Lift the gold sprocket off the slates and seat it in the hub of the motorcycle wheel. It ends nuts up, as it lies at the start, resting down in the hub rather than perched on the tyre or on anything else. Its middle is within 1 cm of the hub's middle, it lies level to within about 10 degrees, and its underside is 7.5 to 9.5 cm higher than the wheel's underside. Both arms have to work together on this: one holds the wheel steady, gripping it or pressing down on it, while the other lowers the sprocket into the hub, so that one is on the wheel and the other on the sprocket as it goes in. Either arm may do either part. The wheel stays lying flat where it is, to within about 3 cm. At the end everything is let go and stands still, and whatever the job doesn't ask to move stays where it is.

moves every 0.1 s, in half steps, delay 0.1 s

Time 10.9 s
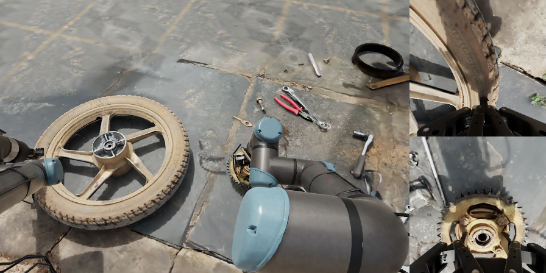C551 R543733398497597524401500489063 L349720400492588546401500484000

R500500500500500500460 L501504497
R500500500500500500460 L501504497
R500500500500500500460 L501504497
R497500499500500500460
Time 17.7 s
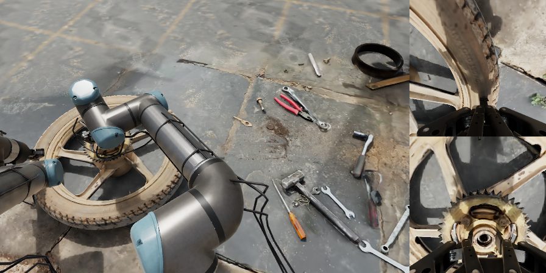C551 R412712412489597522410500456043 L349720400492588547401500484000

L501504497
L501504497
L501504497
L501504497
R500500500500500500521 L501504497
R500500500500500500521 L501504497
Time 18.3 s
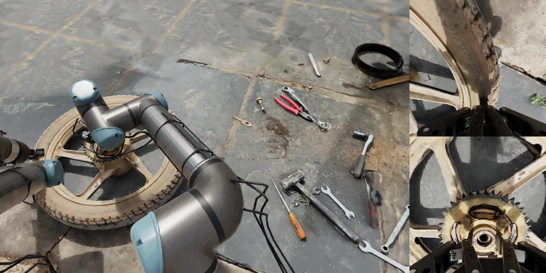C551 R412713412489597522410500456043 L349720400492588547401500484000

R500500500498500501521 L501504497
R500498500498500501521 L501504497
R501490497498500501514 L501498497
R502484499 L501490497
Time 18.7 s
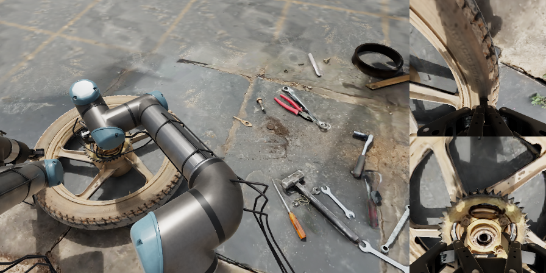C551 R411712412489597522410500456064 L349720400492588547401500484000

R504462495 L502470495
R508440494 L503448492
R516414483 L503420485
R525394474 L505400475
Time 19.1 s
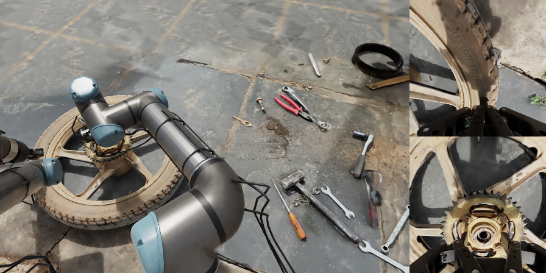C551 R412709412489597521410499456063 L349718399492589546401500484000

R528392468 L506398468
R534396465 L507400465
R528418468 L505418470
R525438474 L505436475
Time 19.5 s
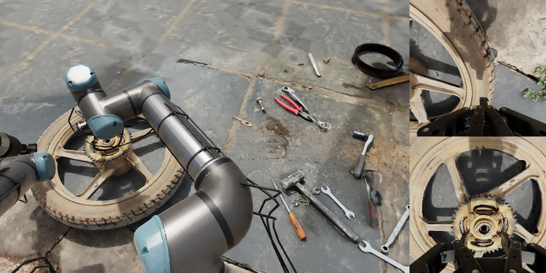C551 R415696408489597522410499456063 L349707396492589546401500484000

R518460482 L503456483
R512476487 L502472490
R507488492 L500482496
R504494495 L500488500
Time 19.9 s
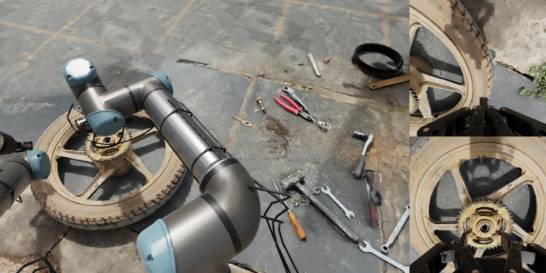C551 R417691406489597522410499456063 L350701393492589546401500484000

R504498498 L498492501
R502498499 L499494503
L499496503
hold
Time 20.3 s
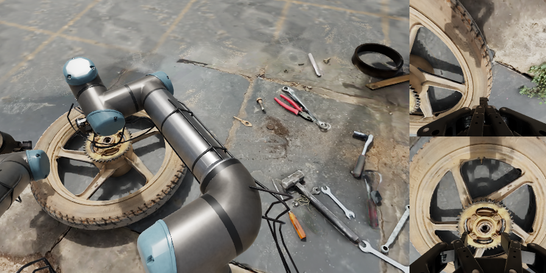C551 R417690406489597522410499456063 L350700393492588546401500484000

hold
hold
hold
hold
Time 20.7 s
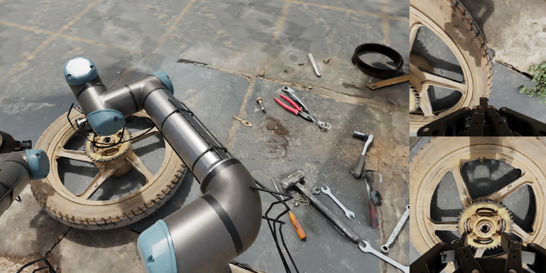C551 R418690406489597522410499456063 L350700393492588546401500484000

hold
hold
hold
hold
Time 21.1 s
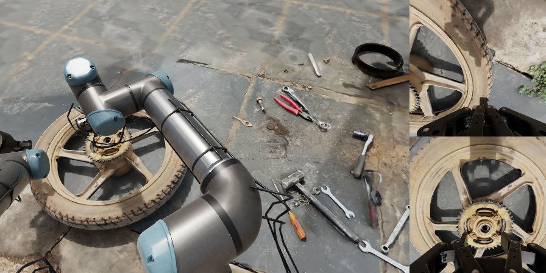C551 R418690406489597522410499456063 L350700393492588546401500484000

hold
hold
hold
hold
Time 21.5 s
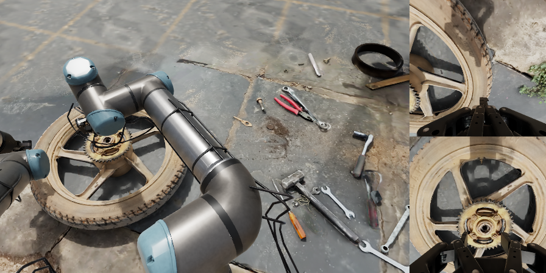C551 R417690406489597522410499456063 L350700393492588546401500484000

hold
hold
hold
hold
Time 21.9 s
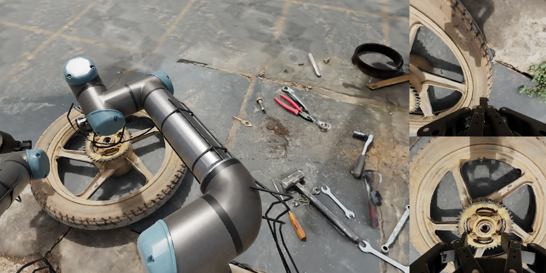C551 R417690406489597522410499456063 L350700393492588546401500484000

done
